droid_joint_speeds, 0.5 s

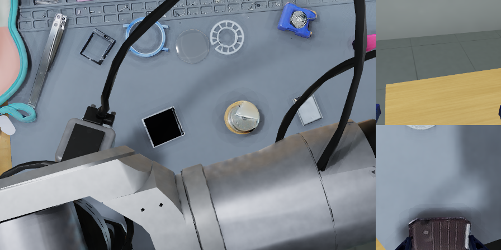R joints -90 -18 78 -104 -80 84 33, 209 71 26, 1 0 -100, -28 -96 0, 50. L joints -23 10 13 -128 16 70 91, 538 228 214, 95 -12 -29, -12 -99 4, 103. Camera 310 8 703, 1 -8 -100, 1 -100 8

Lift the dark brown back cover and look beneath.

[0.02, 0.01, 0.02, 0.03, 0.02, -0.02, -0.02, 0.38, 0.00, 0.00, 0.00, 0.00, 0.00, 0.00, 0.00, 0.00]
